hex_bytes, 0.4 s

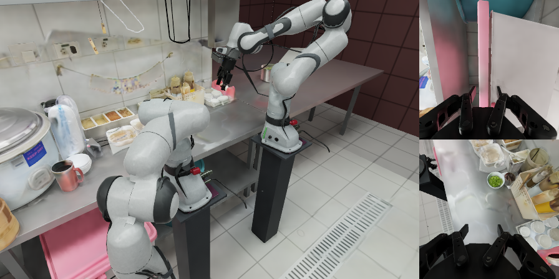R 61 541 1364, -32 94 -10, -31 0 95, 77. L -388 1011 572, -64 15 75, 10 99 -11, 56. Camera 1264, 0 55 83, 100 0 0

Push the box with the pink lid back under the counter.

8008008008008008002307A98118618098548175E0
